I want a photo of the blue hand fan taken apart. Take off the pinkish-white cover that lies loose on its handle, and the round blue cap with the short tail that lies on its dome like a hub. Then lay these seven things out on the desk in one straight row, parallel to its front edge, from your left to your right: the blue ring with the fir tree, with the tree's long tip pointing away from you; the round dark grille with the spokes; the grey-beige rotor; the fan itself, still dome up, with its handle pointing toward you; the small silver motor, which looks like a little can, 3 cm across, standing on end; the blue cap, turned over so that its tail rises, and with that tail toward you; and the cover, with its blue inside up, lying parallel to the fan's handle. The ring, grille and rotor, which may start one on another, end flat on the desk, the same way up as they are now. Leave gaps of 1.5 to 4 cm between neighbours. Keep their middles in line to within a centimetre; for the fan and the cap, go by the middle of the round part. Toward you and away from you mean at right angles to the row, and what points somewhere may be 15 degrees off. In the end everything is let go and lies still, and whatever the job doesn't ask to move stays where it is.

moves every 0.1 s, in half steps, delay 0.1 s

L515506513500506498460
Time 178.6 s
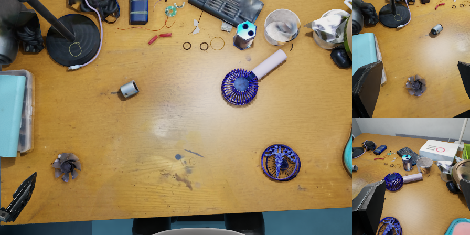C581 R567626261457527586590507542080e573637189 L429632251525562574596495472080e425626188

L531514525500512496460
L548524540500520496473
L558532545498524496492e489504530
L562534547498526494500e491494522
L568532549500526492500
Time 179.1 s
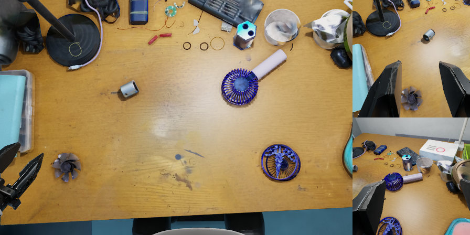C581 R567626261457527586590507542080e573637189 L438637259536561570591493460039e423628194

L566526553506526490500
L566526553506526492500
L564526553506524492500
L564526553506524490500
L564526551508524490500
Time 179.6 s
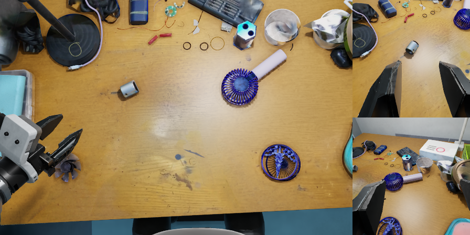C581 R567626261457527586590507542080e573637189 L452643271552556564582489443039e421627201

L562526551510522490500
L560526553512522491500
L560524553510522490500e496472556
L560526553510520492500e499480564
L560530551510520490500
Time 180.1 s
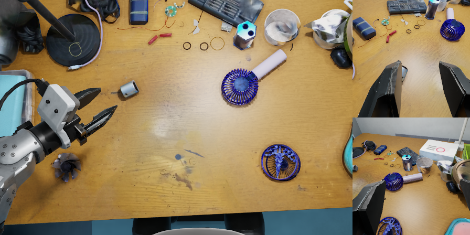C581 R567626261457527586590507542080e573637189 L466647283566547558570490429039e421626213

L560536545509518488500
L565542531500514502500
L569536521495512516500
L554522512495508518500
L558518505489506524500
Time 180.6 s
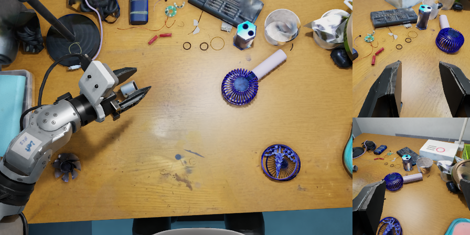C581 R567626261457527586590507542080e573637189 L480654291573545551562489422039e425632228

L566514501487502529500
L560506497489504526500
L556514490485504527500
L564512495485502529500
L556506496487504523500
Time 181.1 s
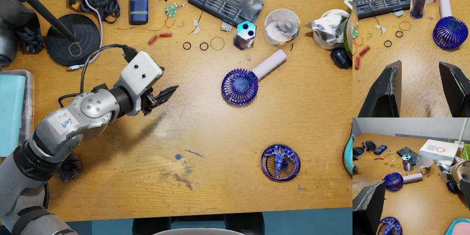C581 R567626261457527586590507542080e573637189 L495658292563564545562493422039e434633242

L550512496485502527500
L558508503485500529500
L556500498489504524500
L548506500489502526500
L558504503487502527500
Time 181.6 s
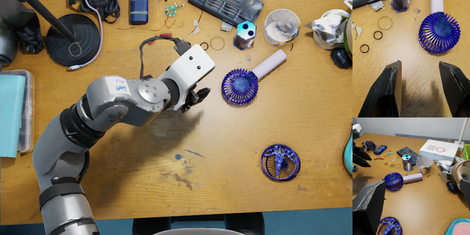C581 R567626261457527586590507542080e573637189 L506662291548580536563496423039e451631255

L560498501489504522500
L542500506491500522500
L538498506493500520500
L542494504493504518500
L530494507495502514500
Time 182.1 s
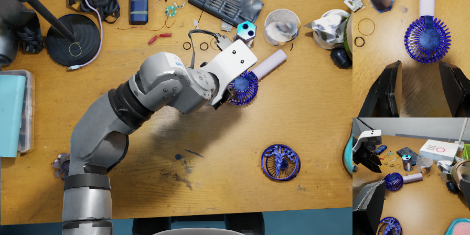C581 R567626261457527586590507542080e573637189 L519664290536590524562496421039e467624260

L524492511499500512500
L516490509504502508500
L514486509504502506500
L516484507504504506500
L520484507504504506500
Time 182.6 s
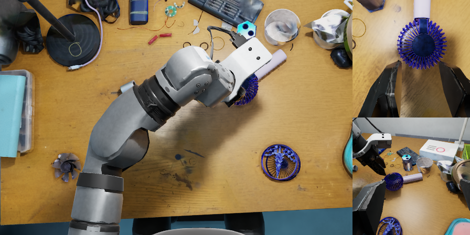C581 R567626261457527586590507542080e573637189 L522666290530593520562497422039e475620260

L518486509506502506500
L518486511506502504500
L518484509504502504500e528464491
L512484511506502504500e522466493
L508486506506502502500
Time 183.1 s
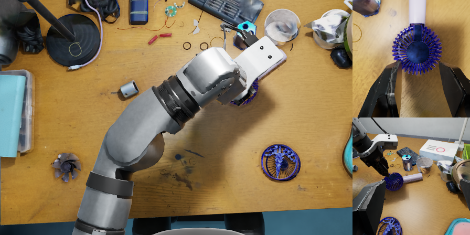C581 R567626261457527586590507542080e573637189 L524666291525595520563499422039e481616259

L508488502
L510482502506504498500
L508482504506504500500
L508482504506504498500
L506486504
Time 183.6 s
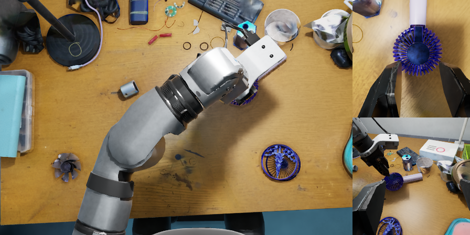C581 R567626261457527586590507542080e573637189 L525665291526595520562500422039e482615259

L504492502
L502494500
L502496498
L502498498
hold
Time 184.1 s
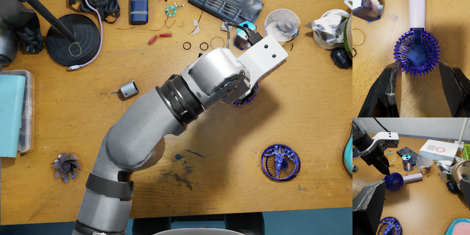C581 R567626261457527586590507542080e573637189 L525665291526594521561501421039e482614259

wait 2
L500514502
L502526502
L500532504
L498530506
L498526506
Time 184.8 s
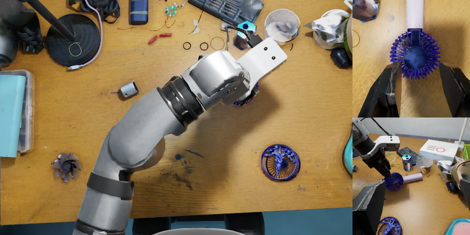C581 R567626261457527586590507542080e573637189 L526668291527594520561499421039e482616259

L498522504
L498520504
L496520504
L496520504
L496518504
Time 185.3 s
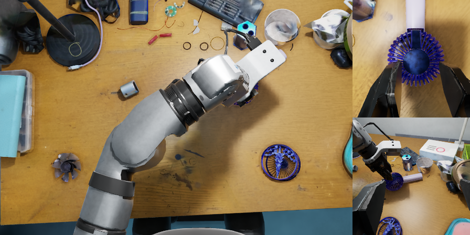C581 R567626261457527586590507542080e573637189 L526672291527594520561499421039e482618258

L498512504
L498508504
L496508502
L496506504
L496506504
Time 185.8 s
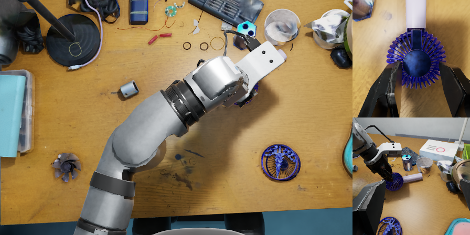C581 R567626261457527586590507542080e573637189 L526673291527594520561499421039e482619258

L496504502
L498504502
hold
hold
hold
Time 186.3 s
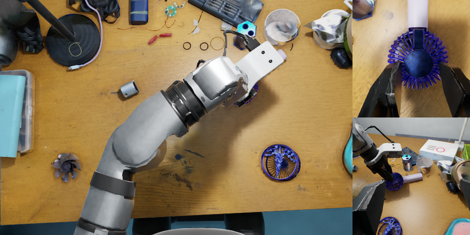C581 R567626261457527586590507542080e573637189 L526673292526594521561500421039e482619258

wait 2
R500500500500500500494 L500500500500500500494
R500500500500500500494 L500500500500500500494
R500500500500500500488 L500500500500500500488
R500500500500500500488 L498500500500500500488
R500500500500500500488 L498502498500500500488
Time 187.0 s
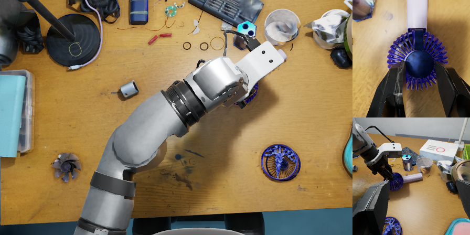C581 R567626261457527586590507542066e573637189 L526673291527594521561500421030e482619258

R500500500500500500488 L498502500500500500488
R500500500500500500488 L498500500500498502494
R500500500500500500488 L496502500500498502494
R500500500500500500488 L498502500498500500494
R500500500500500500489 L498500500498500500504
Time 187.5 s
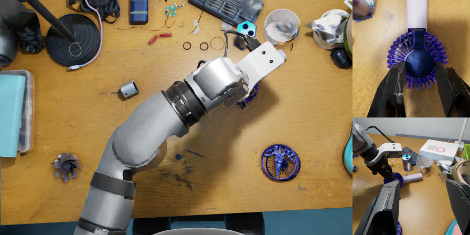C581 R567626261457527586590507542044e573637189 L526673292527594521561500421030e482619258

R500500500500500500494
hold
hold
hold
hold
R494500502498496498500 L498488500
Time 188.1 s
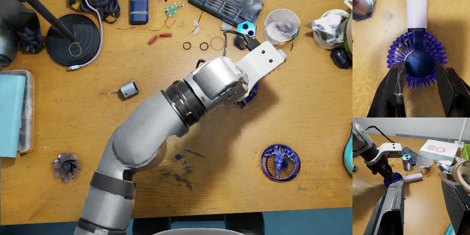C581 R567626261457527586590507542039e573637189 L526673292527594521561500421030e482618259

R490500502496492496500 L500474498
R478498505494482492500 L502452496502504494500
R470498507493474488500 L506436492503510484500
R468498509493468486500 L511438478503520472500
R468498507493468488500 L515444469504528464500
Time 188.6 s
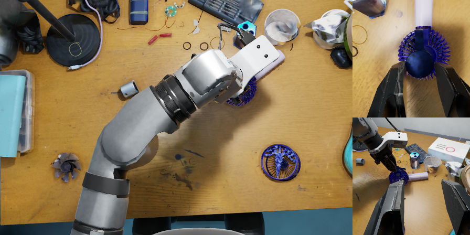C581 R562626261447533578583503556039e576633192 L522666292529593522559500419030e476617260

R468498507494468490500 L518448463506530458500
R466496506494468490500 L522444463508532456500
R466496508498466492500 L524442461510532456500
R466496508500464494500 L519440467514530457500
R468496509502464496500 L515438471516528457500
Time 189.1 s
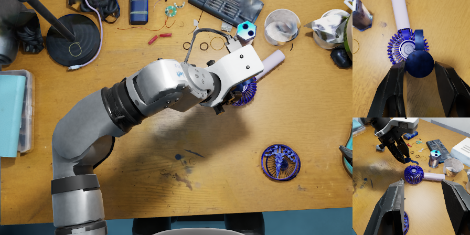C581 R554625263431540560566500575039e581628198 L521659286555582517542490410030e459620260

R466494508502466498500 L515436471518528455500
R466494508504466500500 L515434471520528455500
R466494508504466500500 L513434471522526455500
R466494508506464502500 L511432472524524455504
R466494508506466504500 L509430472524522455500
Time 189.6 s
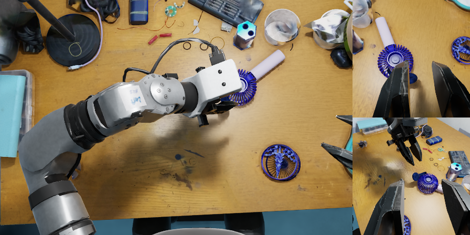C581 R546624264417539541543497590039e583625204 L520651280577562513524491403021e447623256

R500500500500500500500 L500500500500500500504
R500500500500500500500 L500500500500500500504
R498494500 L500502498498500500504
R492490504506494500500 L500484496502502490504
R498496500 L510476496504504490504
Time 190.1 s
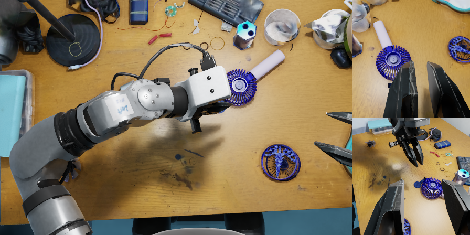C581 R545625265415538537539498592039e583625206 L518652279579560513522491403011e443625253

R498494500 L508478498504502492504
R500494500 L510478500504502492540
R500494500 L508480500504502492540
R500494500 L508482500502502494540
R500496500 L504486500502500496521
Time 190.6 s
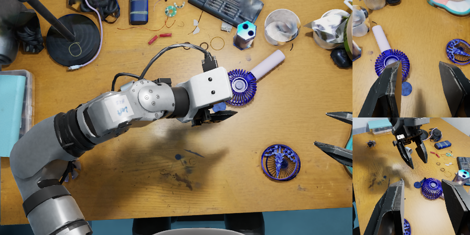C581 R545624265415538537539498592039e583625207 L519650279580558513521492403052e443625254

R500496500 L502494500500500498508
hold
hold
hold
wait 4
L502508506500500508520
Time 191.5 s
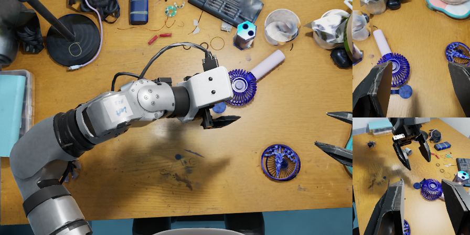C581 R545624264415537537538497592039e583625207 L520649279581557513521492403059e444624254

L506514508499500514520
L507530516497500528511
L509544522494500540500
L507550528494498546500
L503556532494496548500
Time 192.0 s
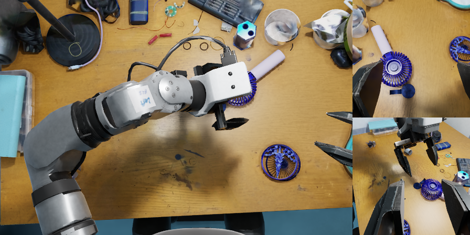C581 R545624264415537537538497592039e583625207 L524653282569572510519495402079e453620258

L498556534496496548500
L496550534496496546500
L491538528498494534500
L489532526499494528500
L489528524499496526500
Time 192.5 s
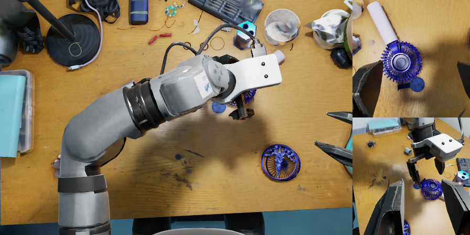C581 R545624264415537537538497592039e583625207 L526661286548588507521497402079e469615261

L493524524501498524500
L489520526501496520500
L489518522501498518500
L489516520503498518500
L489514522503498516500
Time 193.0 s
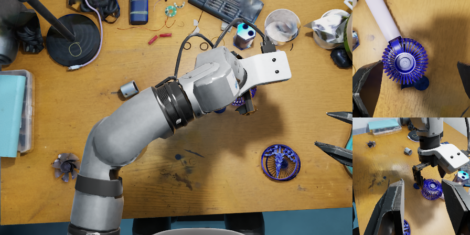C581 R545624264415537537538497592039e583625207 L528665288536593504520497402079e479613259

L489514522503498516500
L487512521503498514500
L483506519505496512500
L483502517506496508500
L485502513506498506500
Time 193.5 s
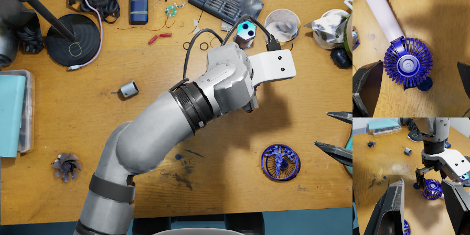C581 R545624264415537537538497592039e583625207 L528667289531595504520497402079e484613258

L485502511504498506500
L485502511504498506500
L490502510504498504500
L494502506
L496500504
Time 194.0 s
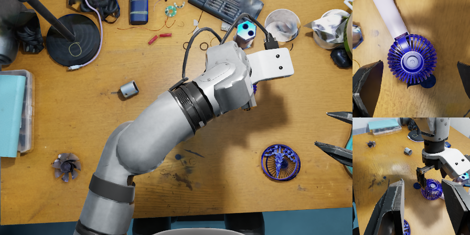C581 R545624264415537537538497592039e583625207 L527667290529595505521499402079e484613258

hold
hold
hold
hold
L498512502500500504500
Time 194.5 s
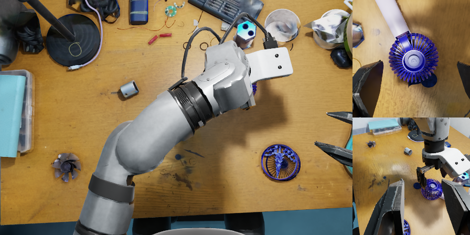C581 R545624264415537537538497592039e583625207 L526667290529596506521499402079e484614258

L496524506500498506500
L494540508
L494548506
L496544504500498502500
L500536504
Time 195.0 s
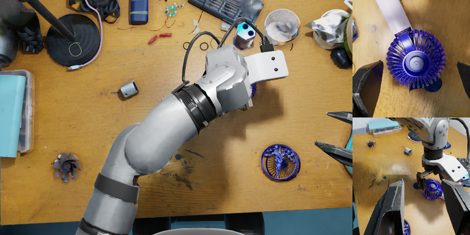C581 R545624264415537537538497592039e583625207 L526674291526596505522500402079e486617257

L498530504
L498520504
L500516500
L500516500
L498520500
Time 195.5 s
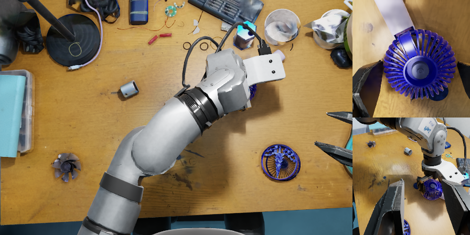C581 R545624264415537537538497592039e583625207 L526679291526596506522500403079e487620256

L500518500
L500518500
L500516500
L498514500
L500508498
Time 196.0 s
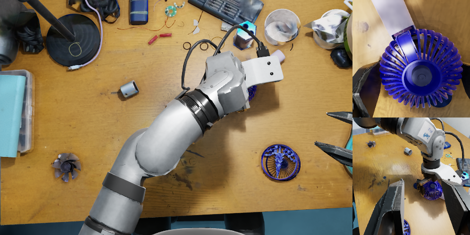C581 R545624264415537537538497592039e583625207 L525681291526596506522500403079e488622256

L500506498
L500506498
L500506498
L500504498
L498504498
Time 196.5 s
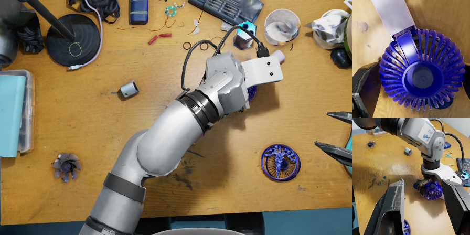C581 R545624264415537537538497592039e583625207 L526682291526596507522501403079e488622256

L498502498
hold
hold
hold
hold
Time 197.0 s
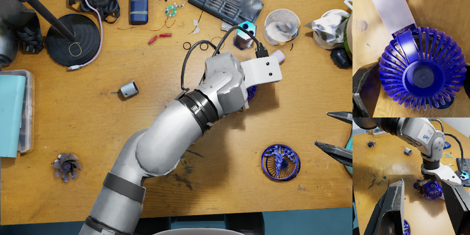C581 R545624264415537537538497592039e583625207 L525682291525596507522501403079e488623256

L500502498
L500506498
L500504498
hold
hold
hold
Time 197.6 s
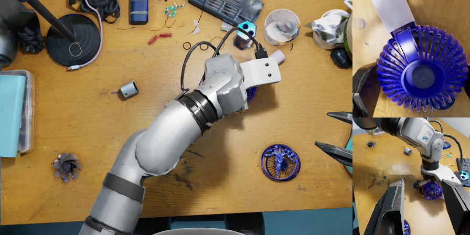C581 R545624264415537537538497592039e583625207 L525683291525597507522501403079e487623256

hold
L502500500500500500492
L500500500500500500492
L500500500500500500484
L500500498500500500484
L500500500500500500492
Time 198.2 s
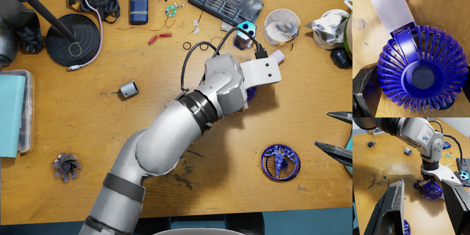C581 R545624264415537537538497592039e583625207 L525683291525597507522501403075e487623256

L500498500500500500492
L500484500500500500492
L500470500
L502446498500504500490
L502432496500506502490
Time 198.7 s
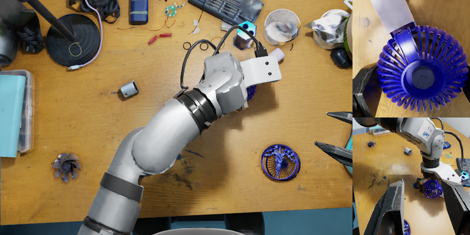C581 R545624264415537537538497592039e583625207 L524679291525597507522502403075e486620257

L503450488502518504490
L499476482502530506490
L495494478504540508490
L495498482506544508490
L495498484508546508490
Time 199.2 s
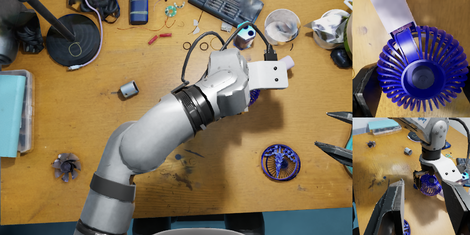C581 R545624264415537537538497592039e583625207 L524673287522598502501502400075e483615258

L497500484506546508490
L497498484506548508490
L497498484506546508490
L495498486506546506490
L495498484504546506490e486502503
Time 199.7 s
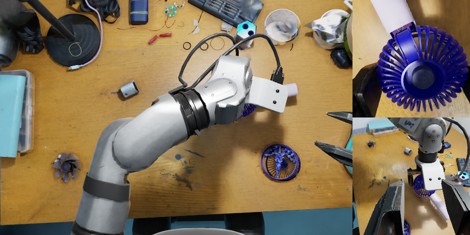C581 R545624264415537537538497592039e583625207 L523673282516599497467503406075e481613259

L495498486504546504490e486504503
L499498484504546502490
L501496482502548502490
L499500480500548504490
L497498484500548504490
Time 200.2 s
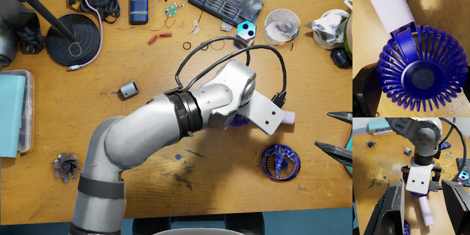C581 R545624264415537537538497592039e583625207 L522674278511599492437501422075e479613259

L497498484500546502490
L497498484500546502490
L497498482500546500490
L497498482498546500490
L497498482498546500490
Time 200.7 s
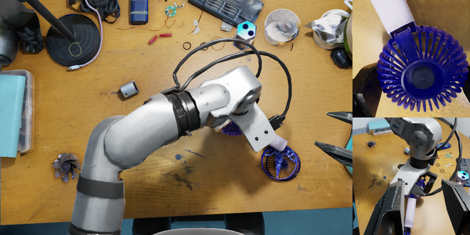C581 R545624264415537537538497592039e583625207 L521675273505599488414498449075e478613260

L497500482496546500490
L497500482496546500490
L497500480494546500490
L497500480494546498490
L497500480494544498490
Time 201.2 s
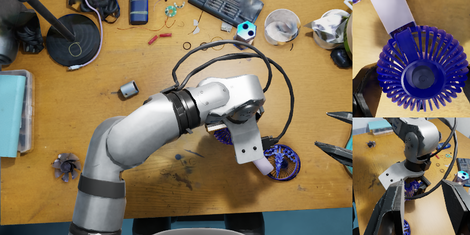C581 R545624264415537537538497592039e583625207 L520675269499599483402496481075e479615259

L499500480492544498490
L499500480492544498490
L499500482490544496490
L499498482490544494490
L499498480490544494490
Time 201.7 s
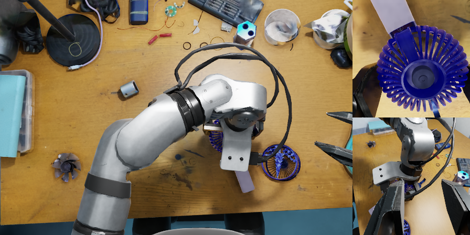C581 R545624264415537537538497592039e583625207 L518676264493597479401496516075e481618259

L499506484492538494490
L501514486492530496490
L500514492494520496490
L500512498496510496490
L500512500
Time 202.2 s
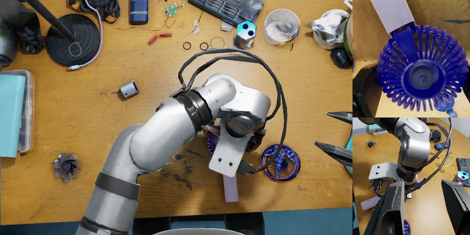C581 R545624264415537537538497592039e583625207 L517679262490597476407499536075e485622257

L504512498
L504512498e510500496
L502512498e510500496
L502512498
L504506498
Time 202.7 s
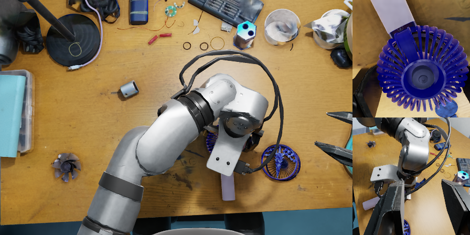C581 R545624264415537537538497592039e583625207 L517682262490597477407499537075e486623257

L504502498
hold
hold
L502500496
hold
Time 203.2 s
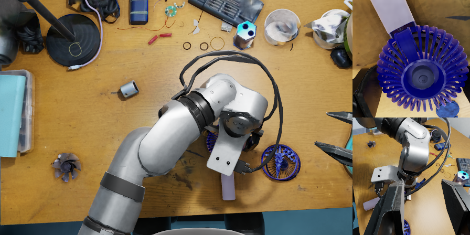C581 R545624264415537537538497592039e583625207 L517682262490597476407500537075e486623256

hold
hold
hold
hold
L500500500500500500514
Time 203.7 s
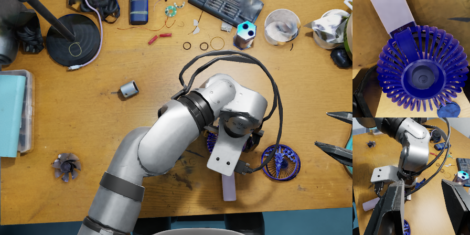C581 R545624264415537537538497592039e583625207 L518682261491597475407501537075e486623257

L500498500500500500505
L500486502
L500472502
L502450498
L504434492500498500500
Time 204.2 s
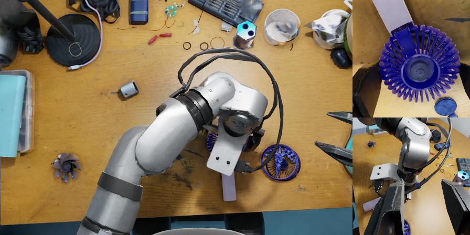C581 R545624264415537537538497592039e583625207 L517678262491597476407500536079e484620257

L505448474496486500500
L508468458494474498500
L508486448492464498500
L508494448492464500500
L506500460494474502500
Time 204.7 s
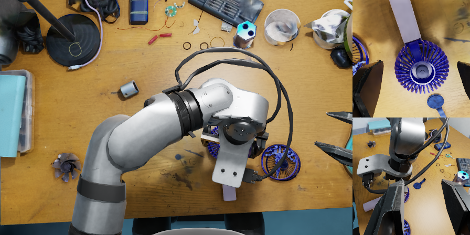C581 R545624264415537537538497592039e583625207 L518671255496596471402501518079e479610259

L505498468496478500500
L505498474496480500500
L505496476496480500500
L505498480496484500500
L505496484498486500500
